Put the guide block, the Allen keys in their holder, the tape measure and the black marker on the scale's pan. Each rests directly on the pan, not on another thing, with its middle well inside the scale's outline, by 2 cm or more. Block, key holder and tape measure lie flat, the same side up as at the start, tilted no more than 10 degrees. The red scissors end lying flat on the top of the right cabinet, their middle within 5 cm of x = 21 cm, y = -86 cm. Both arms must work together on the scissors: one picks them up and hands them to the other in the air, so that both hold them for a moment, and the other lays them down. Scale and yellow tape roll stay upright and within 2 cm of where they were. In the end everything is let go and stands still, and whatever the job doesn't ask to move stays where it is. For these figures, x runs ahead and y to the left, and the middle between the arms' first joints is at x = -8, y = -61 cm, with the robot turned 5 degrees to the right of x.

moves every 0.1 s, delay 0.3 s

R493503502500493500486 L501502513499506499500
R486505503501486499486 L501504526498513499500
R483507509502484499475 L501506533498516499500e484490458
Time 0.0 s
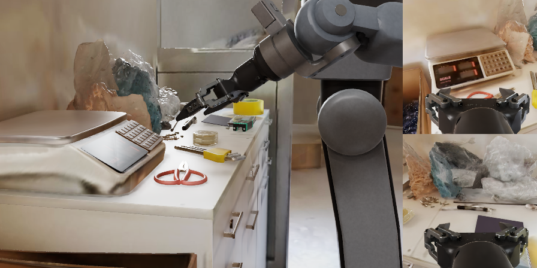C511 R530538641418557497500504600103e673493611 L493537481426555539549503587104e637507464

R483507508502485499482e482490559 L501506533498516499500e480490457
R484508508501485499474e480487557 L503508533497517498500
R485509506501484498483 L502507533497517498500
R484510508501484498475 L500506532497517498495
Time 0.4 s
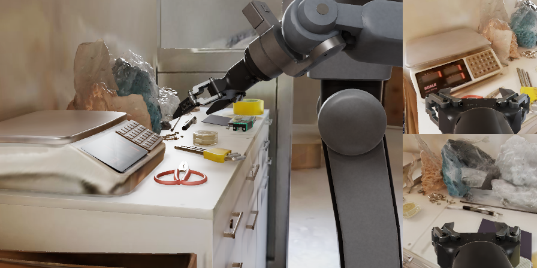C511 R525540642420557483481503598082e668493626 L493538491434556550563505577104e632505454

R483508508501484499483 L501506532497516498495
R484509508501485499483 L501506532497516499495
R484509508501485499491 L501506533498517499500e456494468
R484508508501484498495 L500506533498517499500e450492468
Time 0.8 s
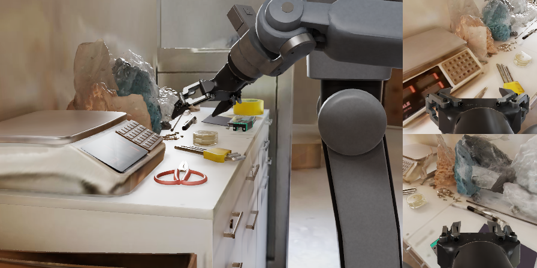C511 R519542644427559465458502591053e658488647 L494541505450561562580506559101e619503440

R483508509502484498500 L500507531497516499500
R483508509502485499500 L500506532497516498500
R484508508501485499500 L500505532497516498500
R484508509501485498500 L499505532497516499500
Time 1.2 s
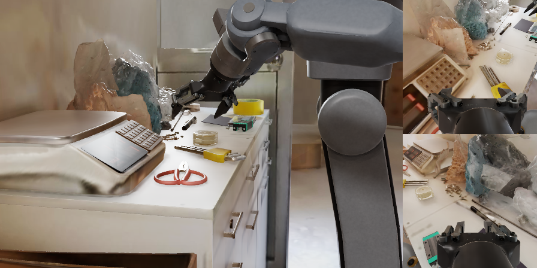C511 R513545646438561450438502578041e643484663 L495543519467563570592506538098e601502428

R482508511502485499500 L500506532497516499500e442497495
R481507511502485499500 L499506531497516499500e442499501
R481506510502485499500 L499505530497516499500
R479504508501485500500 L498505531498516499500
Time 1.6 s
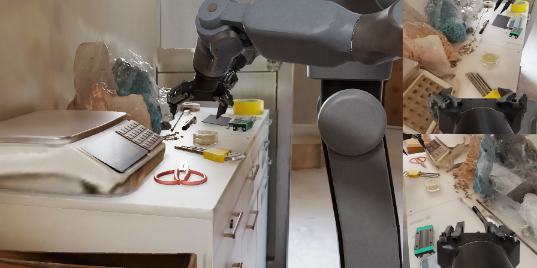C511 R507548648453563438421502562041e625480674 L496546533486567573599505515098e579502424

R479504508501485500500e446514499 L498504533498516499500
R480505508501486500500e449505499 L498505530498515499500
R484504509501489499500 L497503525498513499500
R487504506500492499500 L497503519498510499500
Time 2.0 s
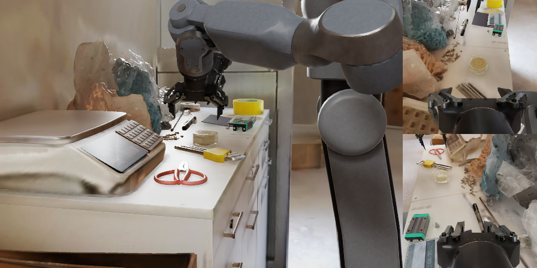C511 R501551651470565430409502541041e606487675 L497548546504570571600503491098e558505429

R493502505501495499500 L497501511499505500500e479495506
R499502505 L498502509499504500500e482492503
R501500503 L498503508499505500500
Re500487505 L499501510499505499500
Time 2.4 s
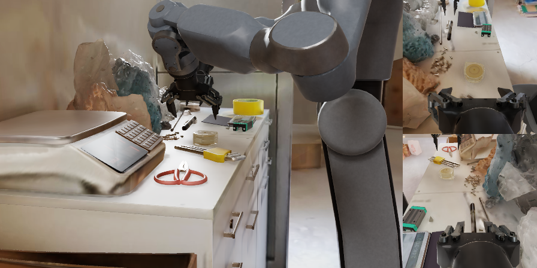C511 R495553653481565426404502527041e590486676 L497549556517571568597501474098e543508437

Re499485506 L499502508499503499500
R501501502 L499501507500503500500e486492502
L500501506500503500500e486489500
L497501504499503500500
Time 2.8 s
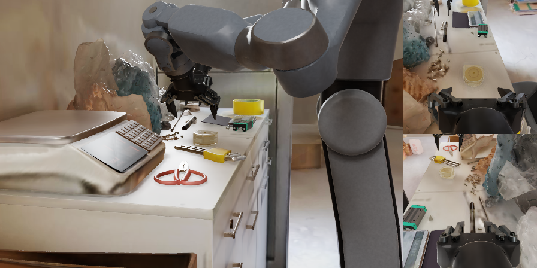C511 R495553654482566427403503526041e588482677 L497550559522572566595501468098e537506440

Re499490504 L498501505499503500500
Re499488504 L499501505
R501500502 L499500502e493494500
Le495494498
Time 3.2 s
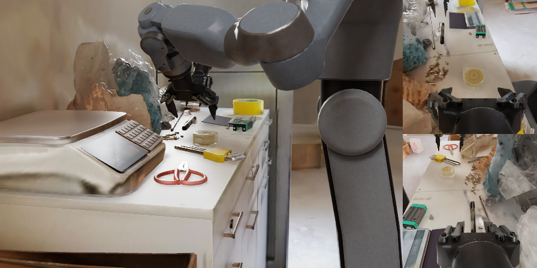C511 R495553654482566427403503526041e588480678 L497551562525572564593500464098e533504441

L498500499
hold
hold
R499509493 L503509508
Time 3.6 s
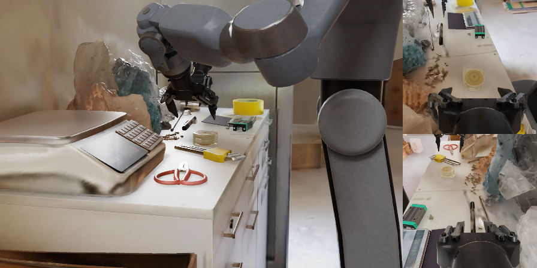C511 R495553654482566427403503526041e587478679 L497551563526572564593500463098e531503442

R498518484 L507518517
R499523477 L511523521
R498523476 L510524520
R498519479 L508522518
R499517481e494502498 L508521516
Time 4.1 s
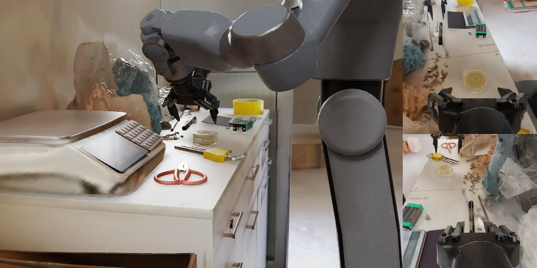C511 R494557651481566427404502527041e587479678 L499555567525573564593501463098e530506444

R499514485e494499499 L505516512
R499510488 L505513509
R499504493499499501460 L502507505500500500460
R500501496499499500460 L502503501500500499460
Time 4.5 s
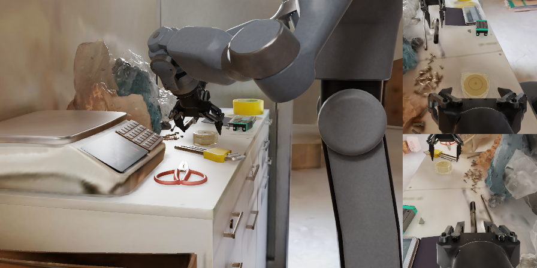C511 R493565643482566427404503526041e585481677 L502563574525573564593500463098e531510449

R500501498500500500471 L500501500500500500460
R500501499500500500487 L500501500500500500460
R501501499500500500487 L500500500500500500460
R501501500500500499487 L500500500500500500460
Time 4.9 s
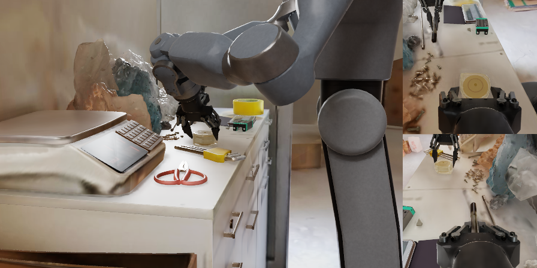C511 R492566641482565427403502526014e584482677 L502565576526573564593500463067e531511451

R501501500 L500500500500500500460
R501484498 L500484499
R500467496 L500467497
R497452486 L497450490
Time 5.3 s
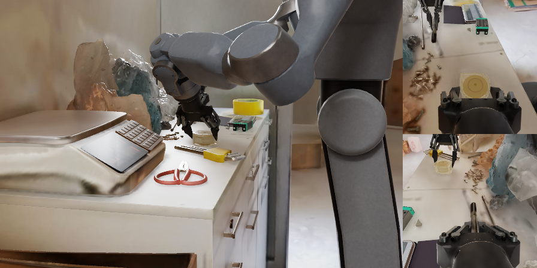C511 R492566641482565427403502526014e585481677 L502565576526573564593500463065e531511451

R496449476 L496446482
R498468480 L497467488
R499488492 L499487498e495492495
L502498501e497496499
